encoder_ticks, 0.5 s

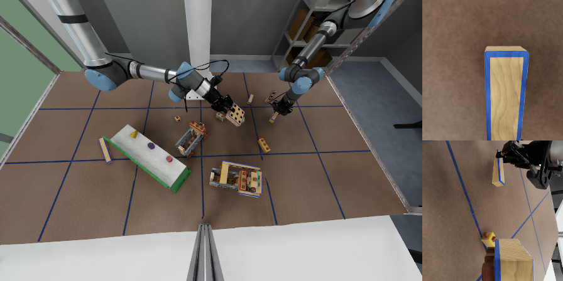R joints 23 -44 87 -37 96 -71, 425 159 239, 29 76 -58, 28 52 81, 44. L joints -40 -76 -110 -109 -121 -13, 291 569 48, -18 14 -97, -65 -76 1, 31. Camera 857 1 809, -41 7 -91, 6 100 5
2310,1551,3035,1630,3135,1235,44,1596,1183,791,810,671,1900,31

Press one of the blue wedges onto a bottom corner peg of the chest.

2316,1531,3097,1542,3153,1352,4,1561,1219,771,700,611,1820,0
